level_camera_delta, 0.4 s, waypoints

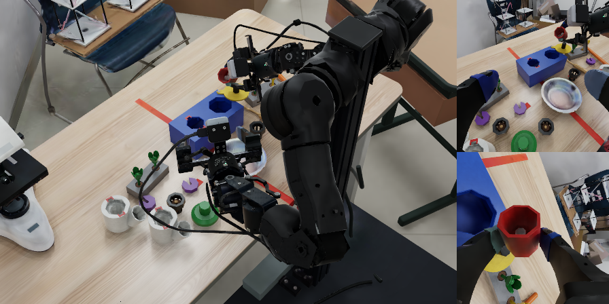R 1 991 1150, -75 57 35, -18 -67 72, 38. L -31 887 844, -19 20 96, 98 -2 20, 100. Camera 1126, 0 74 67, 100 0 0

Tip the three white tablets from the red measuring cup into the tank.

R500501498514500493462
